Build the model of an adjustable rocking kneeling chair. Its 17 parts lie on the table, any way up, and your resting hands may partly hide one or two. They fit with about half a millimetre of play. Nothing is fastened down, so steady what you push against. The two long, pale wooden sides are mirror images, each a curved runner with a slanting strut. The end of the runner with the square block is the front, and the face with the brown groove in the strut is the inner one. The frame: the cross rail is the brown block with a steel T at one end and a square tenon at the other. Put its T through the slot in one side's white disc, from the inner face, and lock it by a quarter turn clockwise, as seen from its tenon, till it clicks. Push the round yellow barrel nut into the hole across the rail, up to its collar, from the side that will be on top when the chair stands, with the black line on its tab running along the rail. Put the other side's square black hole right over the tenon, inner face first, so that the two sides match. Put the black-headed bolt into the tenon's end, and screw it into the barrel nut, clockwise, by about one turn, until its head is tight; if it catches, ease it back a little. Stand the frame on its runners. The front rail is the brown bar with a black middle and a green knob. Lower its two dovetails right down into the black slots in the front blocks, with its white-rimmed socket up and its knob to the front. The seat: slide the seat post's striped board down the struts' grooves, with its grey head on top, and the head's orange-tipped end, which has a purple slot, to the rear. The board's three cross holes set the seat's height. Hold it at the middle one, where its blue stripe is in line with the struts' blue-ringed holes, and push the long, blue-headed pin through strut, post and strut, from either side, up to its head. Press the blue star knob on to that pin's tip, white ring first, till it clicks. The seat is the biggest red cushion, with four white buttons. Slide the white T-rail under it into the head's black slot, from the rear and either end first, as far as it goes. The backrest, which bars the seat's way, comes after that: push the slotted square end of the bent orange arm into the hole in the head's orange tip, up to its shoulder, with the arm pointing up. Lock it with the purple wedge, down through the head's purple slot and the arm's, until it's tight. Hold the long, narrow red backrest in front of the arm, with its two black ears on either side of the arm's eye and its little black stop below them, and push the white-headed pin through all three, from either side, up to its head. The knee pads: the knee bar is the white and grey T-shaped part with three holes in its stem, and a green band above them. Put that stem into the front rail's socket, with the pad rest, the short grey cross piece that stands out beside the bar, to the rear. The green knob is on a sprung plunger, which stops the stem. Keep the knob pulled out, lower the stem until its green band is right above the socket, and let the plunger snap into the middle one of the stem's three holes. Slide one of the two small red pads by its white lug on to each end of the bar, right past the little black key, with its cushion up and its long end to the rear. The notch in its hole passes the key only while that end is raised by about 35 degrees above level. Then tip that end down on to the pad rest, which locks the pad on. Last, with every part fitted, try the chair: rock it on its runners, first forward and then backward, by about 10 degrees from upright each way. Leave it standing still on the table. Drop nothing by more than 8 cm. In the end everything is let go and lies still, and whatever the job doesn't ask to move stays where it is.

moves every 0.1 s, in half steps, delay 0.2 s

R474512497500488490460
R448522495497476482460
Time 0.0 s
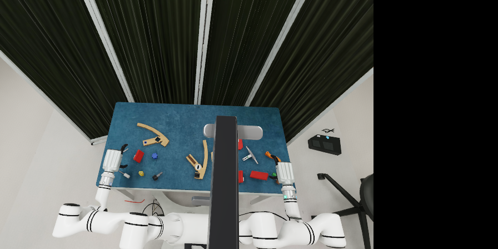C561 R620773331469581550503448585103e633707250 L420765344535577553503442582103e395703263

R432528495495470480473
R434528495497472478494
R434530493497472478500
R432530493495470480500
R434528495495470480500
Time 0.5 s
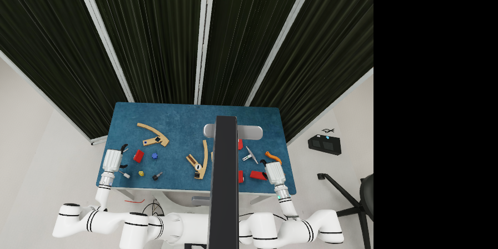C561 R604780329475588541471453583055e633708254 L420765344535577553503442582103e395703263

R434528493497470478500
R432528493497470480500
R430528493495470480500
R432528493495472480500
R432528491495472480500
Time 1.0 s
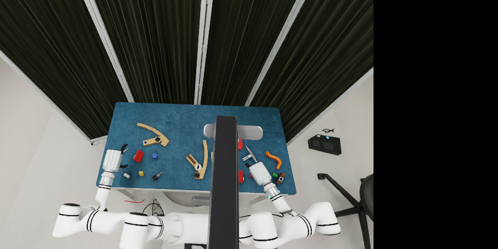C561 R588787328484593533442464573055e632708262 L420765344535577553503442582103e395703263

R432528493497470478500
R430528493497470478500
R432528491495470480500
R432528491495470480500
R434528493495470478500
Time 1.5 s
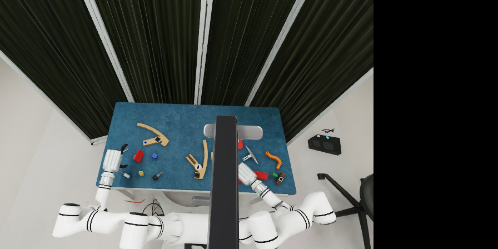C561 R573793327494596528422478558054e630707270 L420765344535577553503442582103e395703263

R434526493495472480500
R458514496497484488500
R464514496498486492500
R464516496498486490500
R462514498499484488500
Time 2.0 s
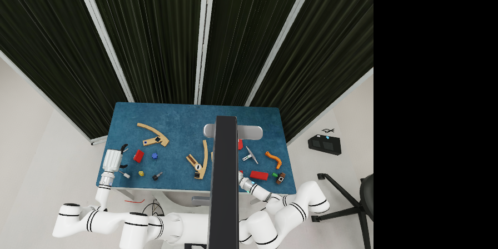C561 R561799325503597525410493542054e626706279 L420765344535577553503442582103e395703263

R472510497498488492500
R482514499498494496500
R490516502
R494516504500498498500
R496514504
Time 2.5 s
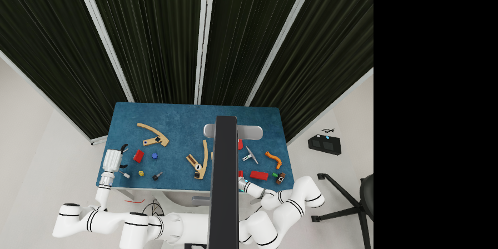C561 R555803325508597524406499534054e624707283 L420765344535577553503442582103e395703263

R496514502
R496514502500498500500
R496512502
R498506502
hold
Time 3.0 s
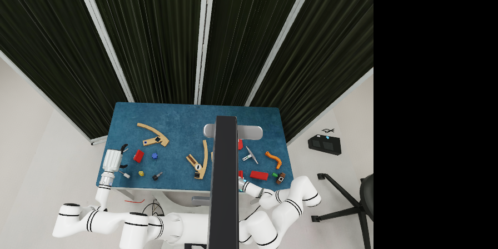C561 R554806326508597524406500533054e623710284 L420765344535577553503442582103e395703263

hold
hold
R498514502
R498524506
R500526504
R500516502
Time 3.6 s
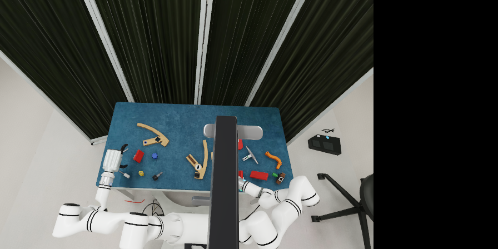C561 R554809327508597524406500533054e622712285 L420765344535577553503442582103e395703263

R500512502
R500514504
R500516504
R500514502
R500514502
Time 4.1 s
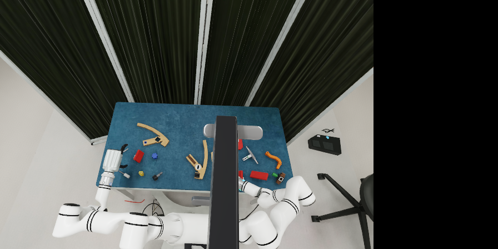C561 R555813328508597524406500533054e620716285 L420765344535577553503442582103e395703263

R500512502
R500506500
hold
R500500500500500500460
R500500500500500500460
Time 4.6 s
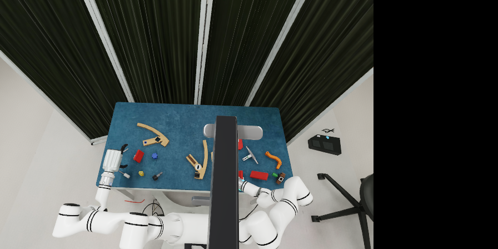C561 R555815328508597524406499533054e620717286 L420765344535577553503442582103e395703263

R500500500500500500475
R500500500500500500480
R500500500500500500480
R500500500500500500480
hold
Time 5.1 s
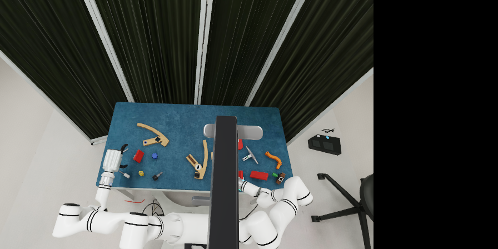C561 R555815328508597524406499533027e620716286 L420765344535577553503442582103e395703263

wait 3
R500480500 L530502497498506498460
R500458500 L560502493494512496460
R500448504 L572502493494516496460
R496456504494500502490 L568502493494516496480
R492464504490500504490 L572504493494516496492
R490466508490500504490 L570504493494516496500
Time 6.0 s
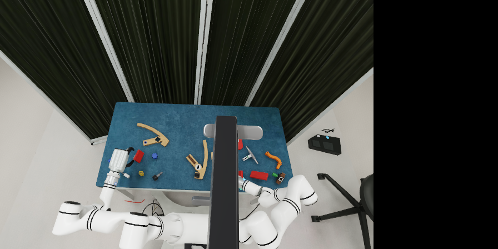C561 R554807328507597522406499533027e621710286 L432766343542578547509445583039e396702265

R486476509486502509490 L570504493494516496500
R480482509481502513490 L572506491492516496500
R482486509483502511490 L572504491492514496500
R485486513482502509490 L572504493494514496500
R481488511481502511490 L572504493494516494500
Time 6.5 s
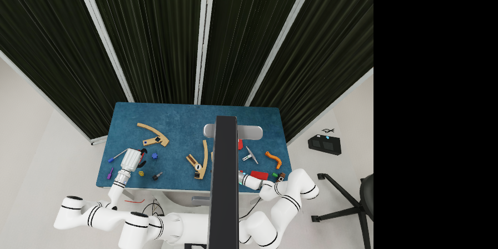C561 R550801329498600507407496536027e618703291 L450766341549579536519450584039e397702270

R483488513483500511490 L570504493494516494500
R480488509483500513490 L570504493494516496500
R478488507481500513490 L574504492492516496500
R478490507481502511490 L570504493494514496500
R478490509483500511490 L572502493494514494500
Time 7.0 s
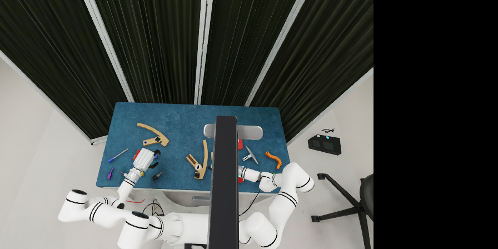C561 R545798331486598487409492540027e613700297 L468767339557579524529454584039e399704276

R478488507481500513490 L574504492494516494500
R480488507483500513490 L572502493494516496500
R478490507483502511490 L570502493494514496500
R478490507481502513490 L574502492494514494500
R478490507481500513490 L572502493494516494500
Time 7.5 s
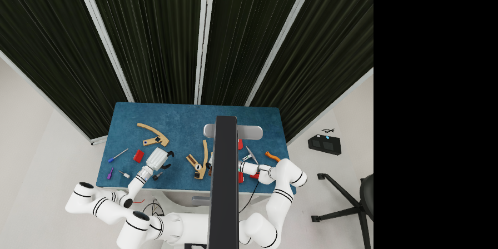C561 R539795333473591468411489544027e607701302 L487768337562577512538457582039e403707284

R478490507481500511490 L572502493494516496500
R476490505481502513490 L572502495494516496500
R478490507483502513490 L572502493494514496500
R480492505481500511490 L568502493494514496500
R480490505483500511490 L562502493494512496500
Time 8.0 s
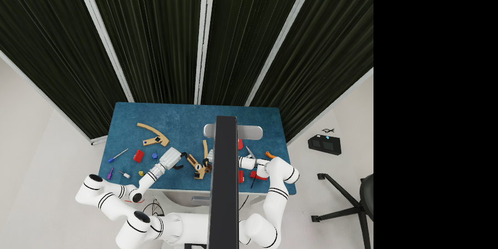C561 R534792335463580454413488549027e602704304 L503769335565576500547460579039e408710292

R482492503486500511490 L552504496496510496500
R486496503488500509490 L542504496496510496500
R492498500494500504490 L526502497498506498500
R490496500494500504490 L520504497
R488494503490500506490 L520510497
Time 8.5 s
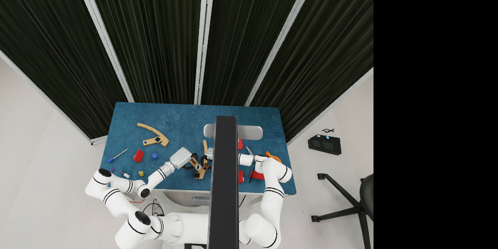C561 R531791336457571445415488551027e598709306 L515769334567574492552461576039e414713297

R488496503490500506490 L518510499498502500500
R492496500492500504490 L514508499
R492496500494500504490 L514508499
R492496502494500504490 L514508497
R490496500492500504490 L514508499500502498500
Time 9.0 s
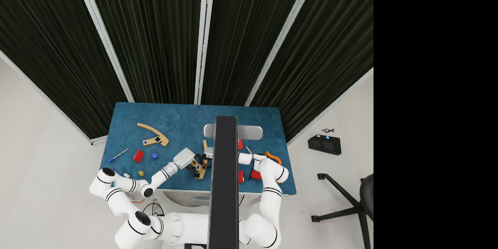C561 R528789337453564439416488553027e596712306 L519772333567574491553462576039e417716299

R494498500494500504490 L510506500
L506502498
hold
hold
hold
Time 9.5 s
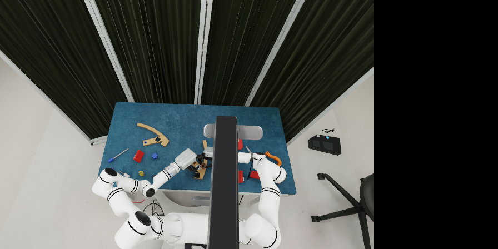C561 R527789337451561437416488553027e595714306 L520773333567573490553461575039e418718299

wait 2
L510510500498500500500
L518520499498498502500
L512516501
L510512500
L510512502
L512512499
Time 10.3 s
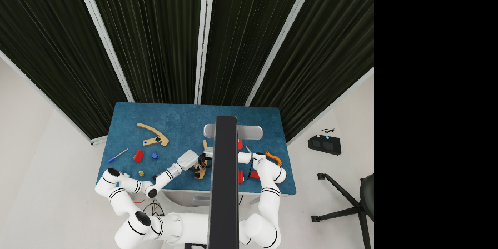C561 R527789337451561437416488553027e595714306 L523776333567574490553462576039e420721300

L506508502
L506508502
L508508502
L510510500
L508510502
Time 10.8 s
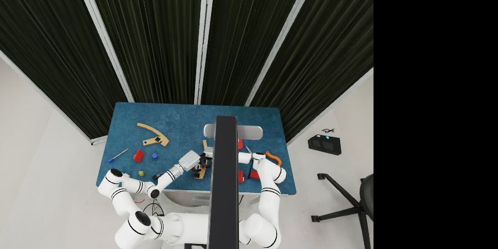C561 R527789337451561437416488553027e595714306 L526779332567574490553462576039e422723300

L504506502
hold
hold
L500502502500498500461
L500502502500498500461
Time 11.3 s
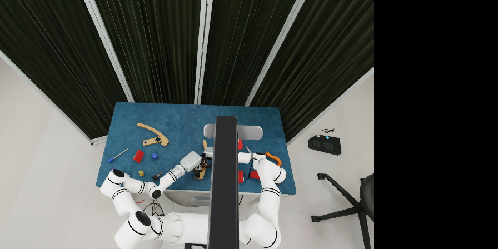C561 R527789337451561437416488553027e595714306 L527780332567574490553462576030e423725300

L500500500500500500484
L498500500500500500484
L498500500500500500484
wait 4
R500500500500500500528
R500500500500500500528
R500500500500500500520
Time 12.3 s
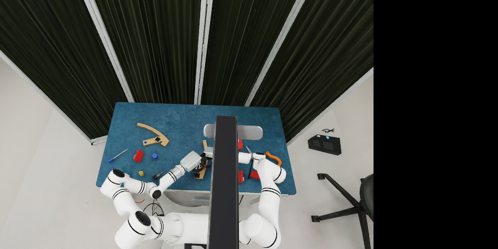C561 R527789337451561437416488553033e595714306 L527780332567574490553462576021e424725300

R500500500500500500506
hold
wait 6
R509488514
R519476525
R526470533
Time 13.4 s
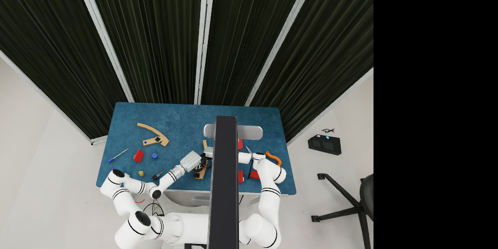C561 R528787338451560437416488553042e595714306 L527780332567574490553462576021e424725300

R526470533
R515482519
R506496506
hold
hold
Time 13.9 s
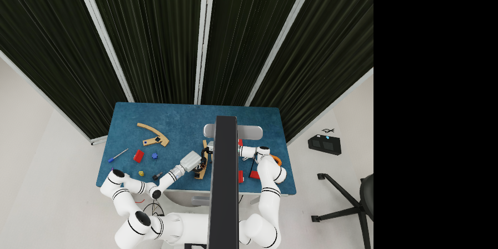C561 R532783343451560437416487553042e595713306 L527780332567574490553462576021e423725299

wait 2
L479494479498500498490
L458490458498500494490
L448490450498498494490
L465492470
L465490470498498496490
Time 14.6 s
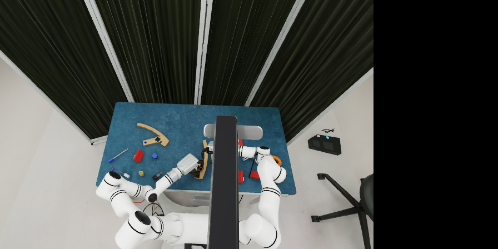C561 R532783343451561437416487553042e595713306 L519778325569572489551462577021e417723295

L456488460
L446490451498498496490
L467492472
L462494492492492498490
L446490501484488497490
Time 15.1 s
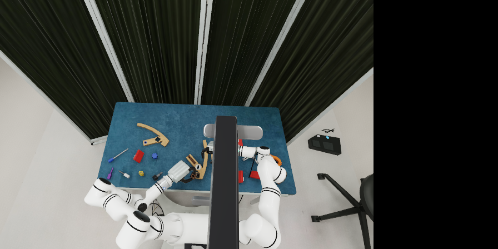C561 R532783343451561437416487553042e595713306 L510777317571570489549462578021e410721289

L453506520478480501490
L474520537474478503490
L515532525474480501490
L541544514480484503490
L554540499482488499490
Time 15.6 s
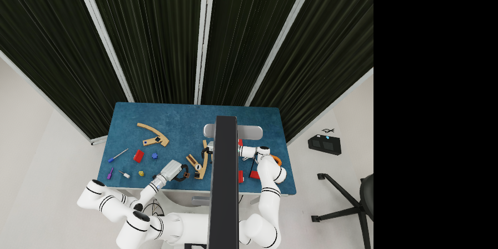C561 R532783343451561437416487553042e595713306 L503780322572568488536478591021e409719288

L549532522484488501490
L546526542484486503490
L542520544488488503490
L536516544490490502490
L528510549492492504490
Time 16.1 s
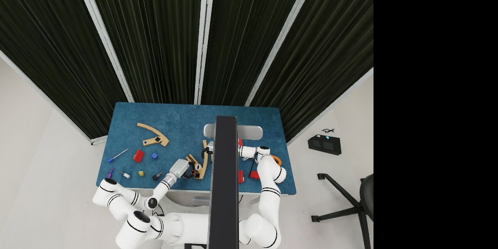C561 R532783343451561437416487553042e595713306 L515789329572569487525492596021e419728293

L524506543492494504490
L522504533494494502490
L517504527496496502490
L513502519
L511506514498498500490
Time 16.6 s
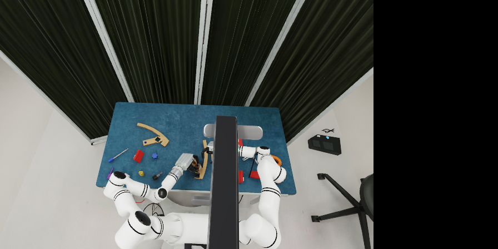C561 R532783343451561437416487553042e595713306 L520791338570570487520498598021e426729299

L508510510
L508510508498498500490
L506510508
L508508508498500500490
L506508510
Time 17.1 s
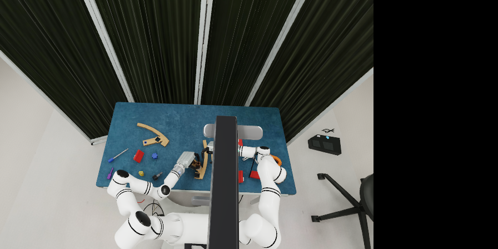C561 R532783343451561437416487553042e595713306 L521793341570571487519500598021e428729301

L506504506
L504502502
L504498500
L504498500
hold
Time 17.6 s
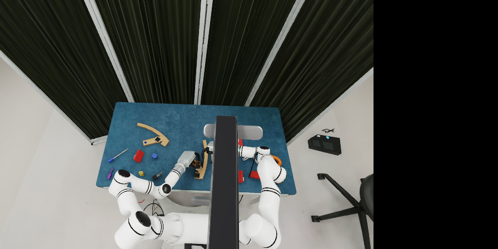C561 R532783343451561437416487553042e595713306 L522794342570570487519500598021e429730301

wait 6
L500504500
L500508500502498498490
L500510500
L498510498
L498510500
L500514498
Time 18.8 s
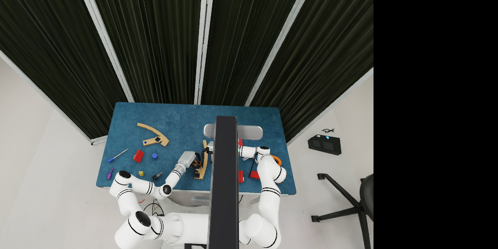C561 R532783343451561437416487553042e595713306 L522796342571570488518499598021e430732300

L500518498
L498522496
L498512496
L498508496
L500508498
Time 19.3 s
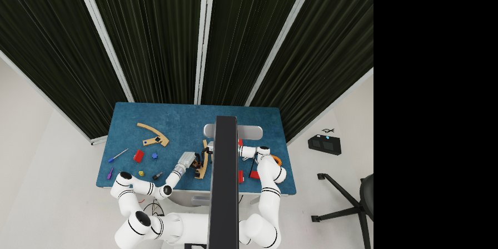C561 R532783343451561437416487553042e595713306 L522799342571570488518499598021e431733299

L500506498
L500504498
L498504498
L498502498
L498502496
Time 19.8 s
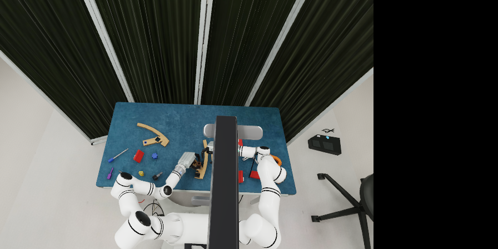C561 R532783343451561437416487553042e595713306 L522799342571570488518499598021e430732299

L498502496
L498504498
L498504498
L498502498
L498502498
L498504498
L498504498
L498502498
L498502498
L498504498
L498504498
L498502498
L498502498
L498504498
L498504498
L498502498
L498502498
L496504498
L498504498
L498502498
L498504498500516502490
L498504500500530502490
L494506500500536504490
L494506498502538504490
L494506498502538504490
L494506498502540504490
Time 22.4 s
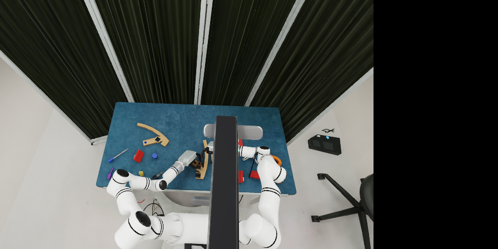C561 R532783343451561437416487553043e595713306 L523799342567568472539499592021e428727302

L494506498504540504490
L494508498508542508490
L498508494508544508490
L500504494508542506490
L500504494508542504490
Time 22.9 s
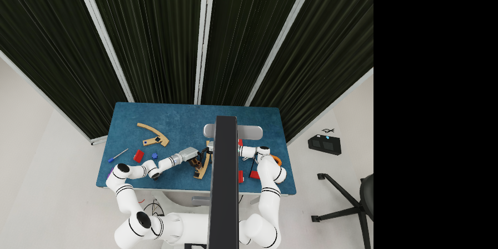C561 R532783343451561437416487553043e595713306 L522799343556568452565500576021e433721307

L500504494504542502490
L502504492504528502490
L503504488504512502490
L500504490
L498504496
